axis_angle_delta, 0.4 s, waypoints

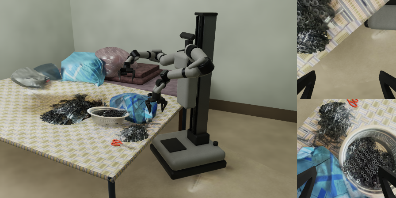R 412 -184 299, 26 67 -70, 95 -29 7, 89. L 317 194 173, 3 3 -100, -100 -3 -3, 89. Camera 930 1693 850, -33 -88 -34, -94 35 0

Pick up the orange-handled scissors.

right position: -1.0 3.2 -0.6; rotation: 0.61 0.67 -0.42 17.5
left gripper: 8.9
